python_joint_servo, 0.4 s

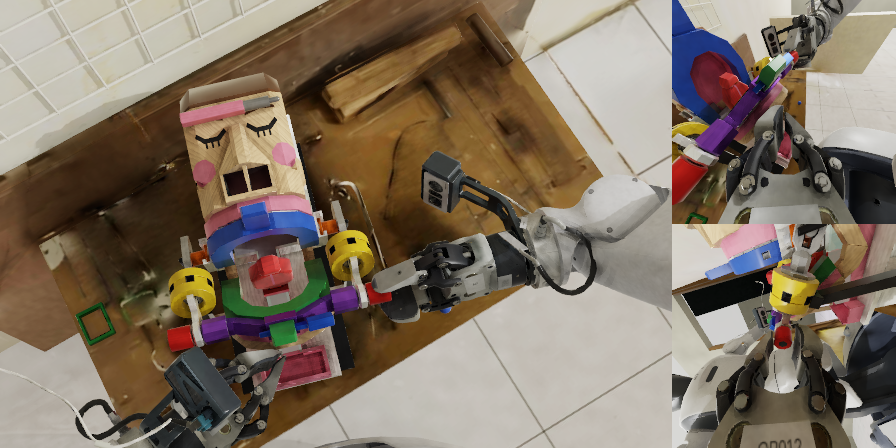R joints -44 -43 -13 -67 80 -35 63, 326 -86 226, 1 100 -2, -26 -2 -97, 25. L joints 88 -50 -29 -90 73 -10 26, 286 31 206, 43 -88 -17, -90 -44 -2, 0. Camera 175 1 1114, 25 -6 -97, -25 -97 0
right.servo_j([-0.762, -0.747, -0.223, -1.167, 1.400, -0.609, 1.095])
right.gripper.move(0.025)
left.servo_j([1.542, -0.875, -0.508, -1.563, 1.282, -0.167, 0.459])
left.gripper.move(0.000)

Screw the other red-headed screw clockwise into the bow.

right.servo_j([-0.753, -0.757, -0.245, -1.159, 1.652, -0.142, 1.194])
right.gripper.move(0.023)
left.servo_j([1.541, -0.879, -0.507, -1.562, 1.283, -0.168, 0.463])
